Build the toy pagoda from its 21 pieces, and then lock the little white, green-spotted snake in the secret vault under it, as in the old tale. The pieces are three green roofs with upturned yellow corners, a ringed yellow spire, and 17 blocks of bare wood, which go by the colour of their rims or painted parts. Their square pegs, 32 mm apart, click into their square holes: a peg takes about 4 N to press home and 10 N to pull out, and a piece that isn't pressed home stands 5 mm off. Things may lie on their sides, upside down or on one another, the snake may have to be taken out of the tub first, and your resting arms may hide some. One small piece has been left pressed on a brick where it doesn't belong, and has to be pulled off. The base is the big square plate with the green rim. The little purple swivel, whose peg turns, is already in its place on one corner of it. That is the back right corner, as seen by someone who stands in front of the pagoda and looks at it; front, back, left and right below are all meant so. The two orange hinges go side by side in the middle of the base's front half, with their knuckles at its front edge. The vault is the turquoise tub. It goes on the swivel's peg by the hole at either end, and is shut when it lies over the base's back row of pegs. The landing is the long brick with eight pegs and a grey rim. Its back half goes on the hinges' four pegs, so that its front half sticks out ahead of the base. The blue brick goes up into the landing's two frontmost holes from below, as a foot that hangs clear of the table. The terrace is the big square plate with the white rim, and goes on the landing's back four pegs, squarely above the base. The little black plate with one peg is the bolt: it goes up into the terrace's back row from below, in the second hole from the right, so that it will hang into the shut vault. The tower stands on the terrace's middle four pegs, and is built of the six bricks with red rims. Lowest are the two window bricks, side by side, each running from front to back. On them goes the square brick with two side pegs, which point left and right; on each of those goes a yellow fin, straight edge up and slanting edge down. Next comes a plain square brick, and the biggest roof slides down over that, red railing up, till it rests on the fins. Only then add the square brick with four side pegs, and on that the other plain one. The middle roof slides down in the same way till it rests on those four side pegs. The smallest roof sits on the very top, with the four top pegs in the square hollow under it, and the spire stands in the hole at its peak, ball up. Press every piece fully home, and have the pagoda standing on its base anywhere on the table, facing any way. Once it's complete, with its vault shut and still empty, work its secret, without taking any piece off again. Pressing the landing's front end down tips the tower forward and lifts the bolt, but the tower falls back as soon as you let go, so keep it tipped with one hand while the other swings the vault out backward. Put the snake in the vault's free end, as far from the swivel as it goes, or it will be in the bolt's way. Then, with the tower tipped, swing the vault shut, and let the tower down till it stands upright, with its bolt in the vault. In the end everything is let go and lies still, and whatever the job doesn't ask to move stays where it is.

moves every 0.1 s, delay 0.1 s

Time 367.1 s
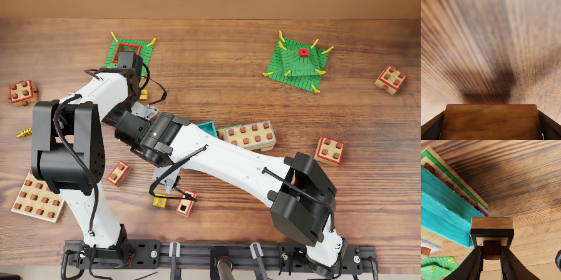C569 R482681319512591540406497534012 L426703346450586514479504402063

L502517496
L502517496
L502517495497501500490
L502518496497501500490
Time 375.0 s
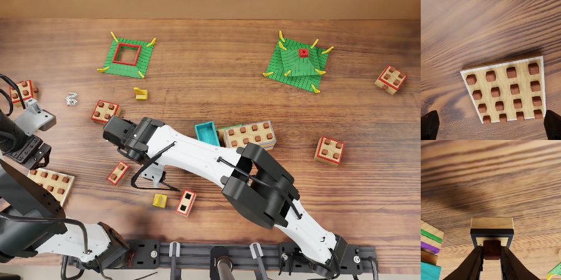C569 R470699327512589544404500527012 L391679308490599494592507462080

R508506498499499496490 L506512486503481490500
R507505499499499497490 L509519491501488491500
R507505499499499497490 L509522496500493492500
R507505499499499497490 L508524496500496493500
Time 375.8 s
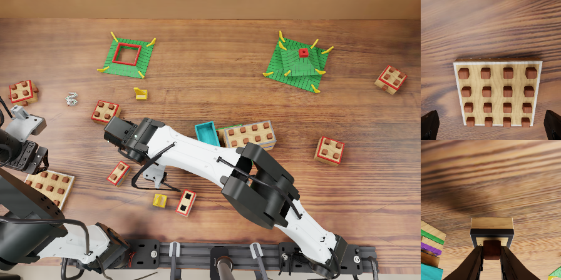C569 R471700327514589543404502527012 L390681305495600498598505479080

R502500501 L506525496498497493500
R501498502 L507524494497497493500
R501498502 L508522494497497492500
R501498502 L508521494497497492500
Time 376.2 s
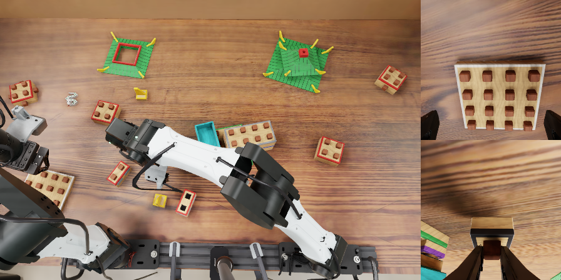C569 R472701326515589542404503526012 L390682306494600499598505479080

R501498502 L507521494497497493500
R501498502 L507520494497497493500
R501498501 L507520494497497493500
R500498501 L507520494497497493500
R500497501 L507520494497497493500
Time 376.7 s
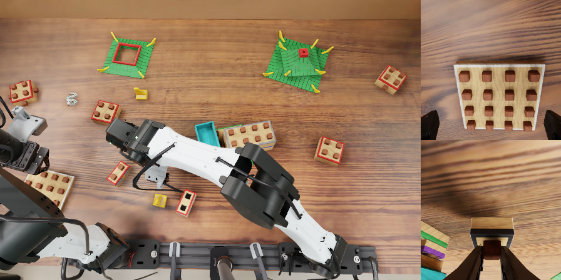C569 R472701327515589543404504526012 L390683306494600499598505479080

R500497501 L507520495497497493500
R500497501 L506516496498498494500
R500497501 L504509498500499496500
R499497501 L503505499
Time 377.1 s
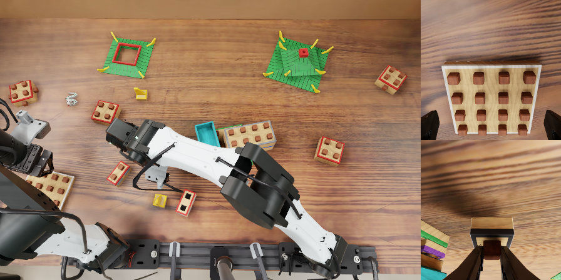C569 R472701327515589543404504526012 L391686304498600496598501480080

R500497501 L503505499
R499497501 L503504499
R499497501 L502504499
R499497501 L502504499
R500497501 L502504499
R499497501 L502504499
R499497501 L502504499
R499497501 L502504499
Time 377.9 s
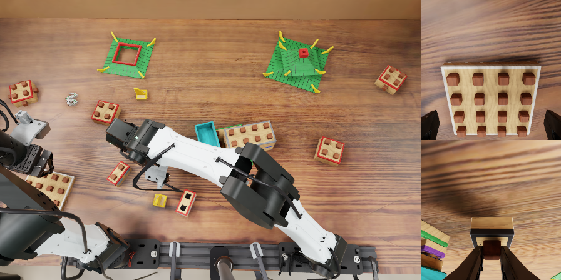C569 R472701327515589543404504526012 L391686304499600497598500481080

R499497501 L502504499
R499497500 L501503500
R499497501
R499498501
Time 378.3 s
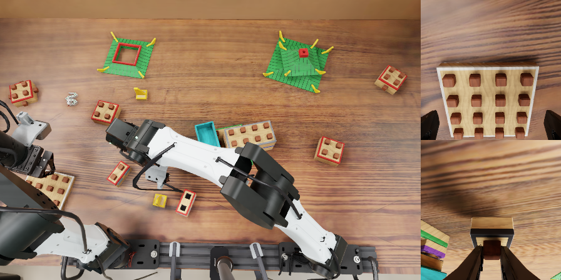C569 R472701327515589543404504526012 L392687304501600496598499481080

R499498500
R499497501
R499500501
R499503500
R500504500
R501508500
R502510499
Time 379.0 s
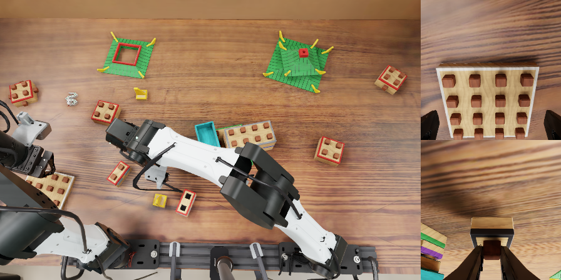C569 R471702327514589544403502526012 L392687304501600496598499481080

R502509499
R502510499
R502511499
R502512499
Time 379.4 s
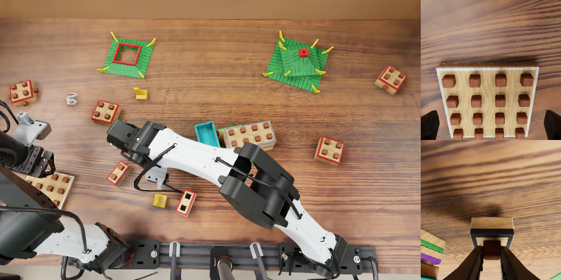C569 R471703327513589544403502526012 L392687304501600496598499481080

R503514498
R502515499
R503515498
R504517498
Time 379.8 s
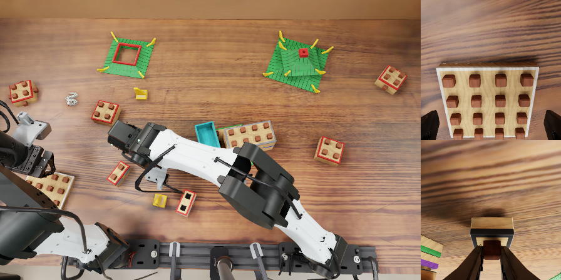C569 R471704327512589545403500526012 L392687304501600496598499481080

R504519498498500497490
R504518498498500497490
R504519498498500497490
R504520498498500498490
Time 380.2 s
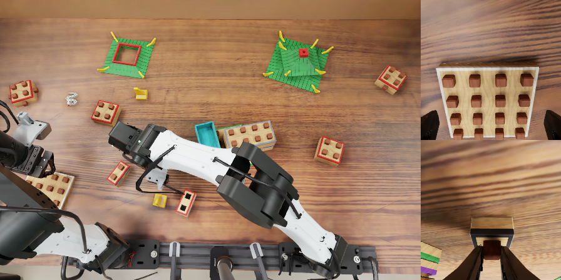C569 R471706327513589545403500526012 L392687304501600496598499481080

R504521497498500497490
R500500500500500500490
hold
hold
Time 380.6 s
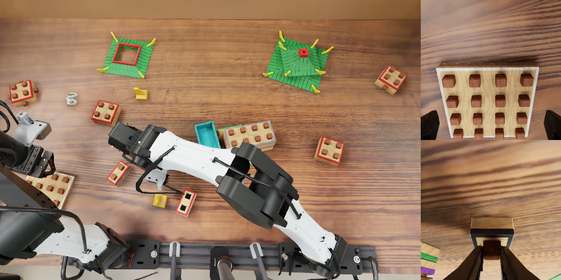C569 R470706328512588546403500526012 L392687304501600496598499481080

hold
R500501500500500500520 L500500500500500500486
R500501500500500500520 L500500500500500500486
R500501500500500500514 L500500500500500500493
hold
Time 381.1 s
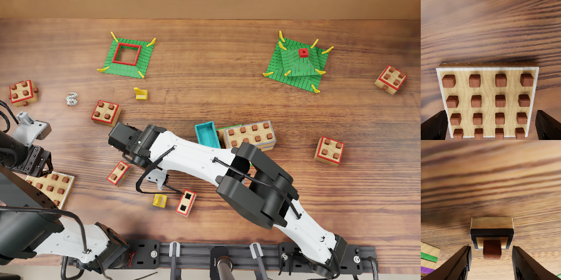C569 R470706328512588546403500526031 L392687304501600496598499481067

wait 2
R497493497501500501500 L498509499
R495485495501499502500 L497519497500499501500
R495473490 L498529494
R494460484501501503500 L500533493499500500500
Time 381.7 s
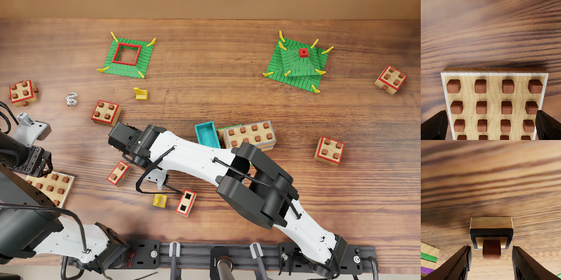C569 R471706327513588545403501526031 L390691305499600498598501482067

R498450495502508510500 L501530494
R504445510504516517500 L503526494
R514449519503522519500 L502519495
R523456523501525518500 L501516496
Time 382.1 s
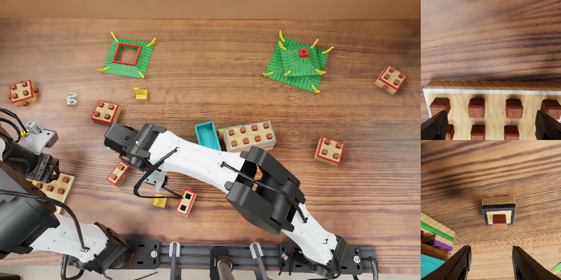C569 R473696325513588545405498531031 L390701304498600499598501483067

R528462522500526517500 L501509497
R528465519499526518500 L502505497
R529466515499526518500 L501502497
R531468512498526517500 L501501497
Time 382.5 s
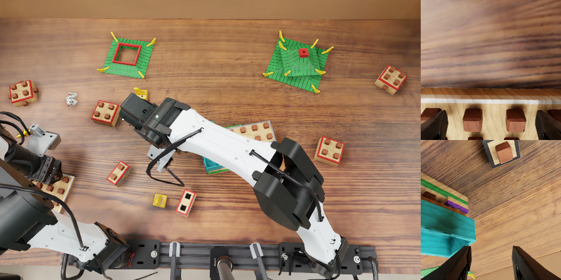C569 R482685333511589544417484554031 L390704304499600498598501483067

R533471510498526516500 L501501497
R533472509498526516500 L501501497
R533473507499526516500 L501501498
R534473506499526517500 L500501498
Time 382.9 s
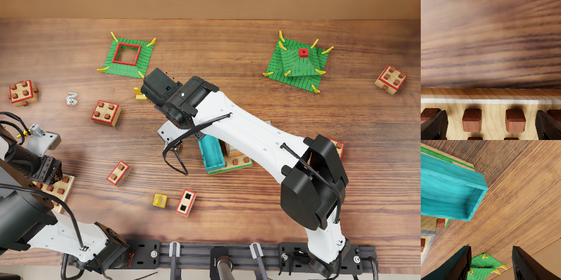C569 R494677338510591541437474573031 L390704304499600498598501483067

R534473503499526517500 L500501498
R535474502499526516500 L500501498
R534475501499526516500 L500501498
R534476500499526516500 L500501498
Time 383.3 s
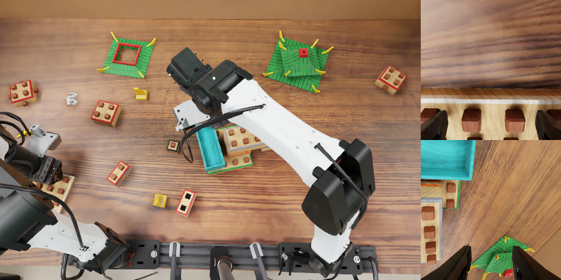C569 R506670340509591540461466586031 L390704304499600498598501482067

R533476498499526517500 L500501498
R533476496500526517500
R533478494500526516500
R533480493499526516500
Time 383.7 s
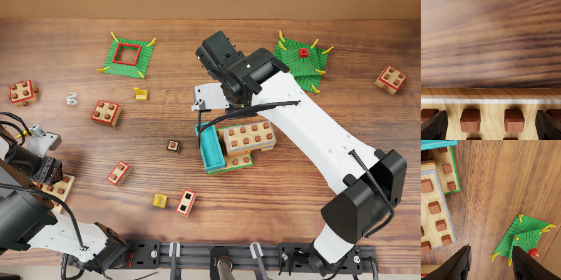C569 R518663341507592539489462592031 L390704303499600498598500482067

R532486493499526516500
R531490493500526516500
R529494491500526516500
R528496491501526517500
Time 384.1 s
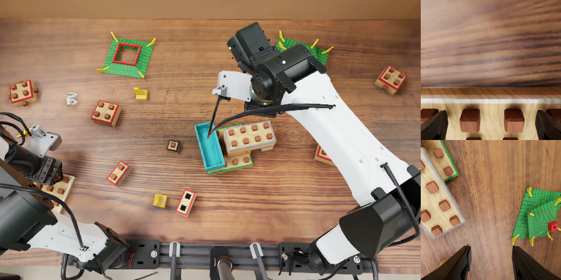C569 R530659339506592538518461590031 L391704303499600498598500482067

R527497491501526517500
R527498490501526517500
R525499490501526517500
R525500489501525517500
